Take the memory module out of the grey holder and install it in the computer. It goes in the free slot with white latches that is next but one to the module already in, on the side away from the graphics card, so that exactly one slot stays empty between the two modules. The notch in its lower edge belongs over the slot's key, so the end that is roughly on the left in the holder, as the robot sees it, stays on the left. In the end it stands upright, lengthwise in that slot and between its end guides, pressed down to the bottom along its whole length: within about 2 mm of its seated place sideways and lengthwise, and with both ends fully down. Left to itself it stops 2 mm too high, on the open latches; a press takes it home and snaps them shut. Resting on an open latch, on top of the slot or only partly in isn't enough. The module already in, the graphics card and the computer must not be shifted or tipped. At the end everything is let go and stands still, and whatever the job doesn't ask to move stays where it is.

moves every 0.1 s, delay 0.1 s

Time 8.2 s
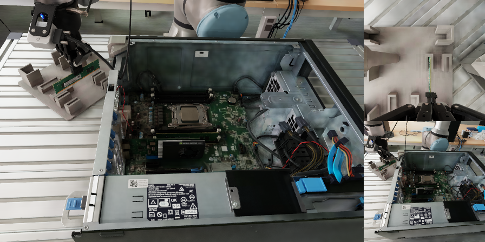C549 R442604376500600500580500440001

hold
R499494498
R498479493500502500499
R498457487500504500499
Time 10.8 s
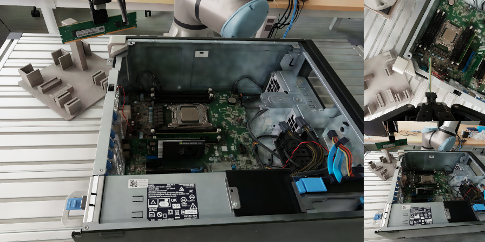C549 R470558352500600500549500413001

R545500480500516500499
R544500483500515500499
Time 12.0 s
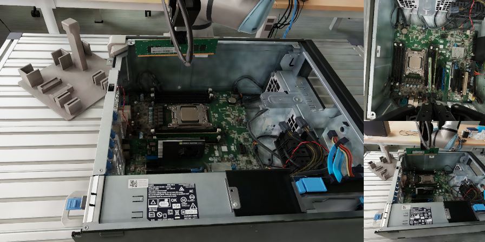C549 R501558342500600500515500401001

hold
R500505498
R501520495499501500499
R502541491499502500499
R506560491499503500499
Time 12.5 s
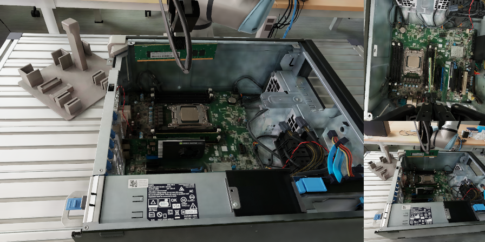C549 R501562340500600499514500401001

R509570492499504499499
R513574498499504499499
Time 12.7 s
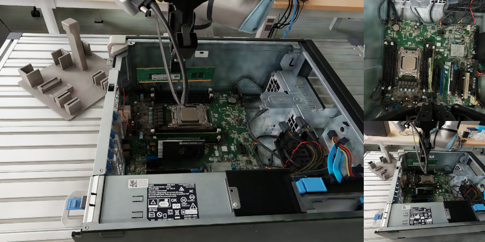C549 R502573339500600499513499401001

R515572503499504499499
R516564508499503500499
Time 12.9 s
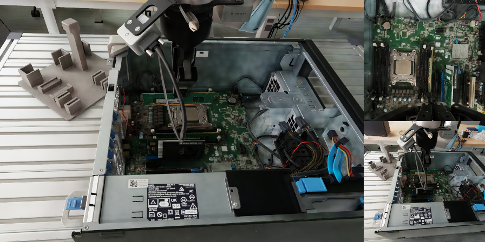C549 R504586338500600498510498401001

R515550510499503500499
R511532508
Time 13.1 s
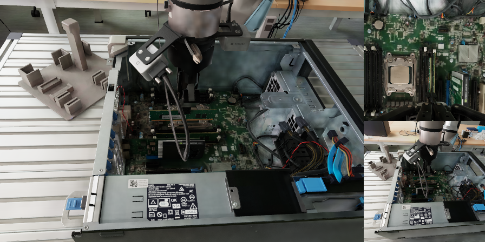C549 R507597339500600497508497400001

R505514505
R502504502
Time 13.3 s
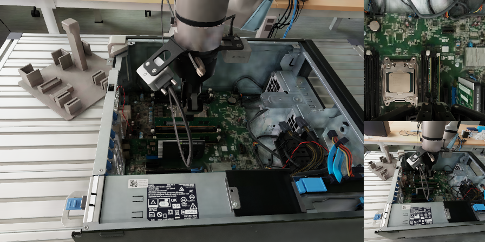C549 R508602340500600496507497400001

R501501502
R501501502
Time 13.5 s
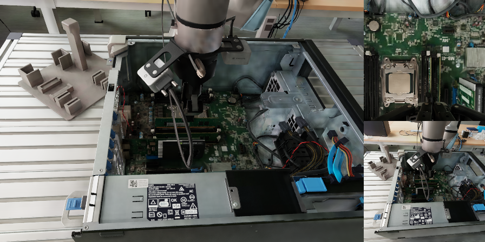C549 R509603341500600497507497400001

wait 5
R500501499
R500502499
R500503499
